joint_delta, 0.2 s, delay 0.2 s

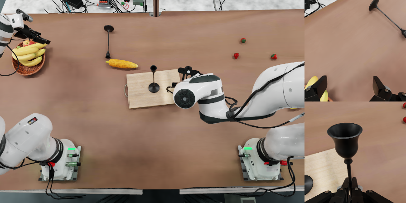R joints -3 -2 64 -141 -50 136 114, 322 -139 174, 56 -17 -81, -22 -97 4, 7. L joints 48 14 -31 -122 -32 145 82, 617 652 193, 36 -32 -87, -64 -77 2, 84. Camera -102 16 1030, 36 2 -93, 0 -100 -2

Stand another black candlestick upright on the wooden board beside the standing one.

R531623492550262394646493 L443556578603645473312499
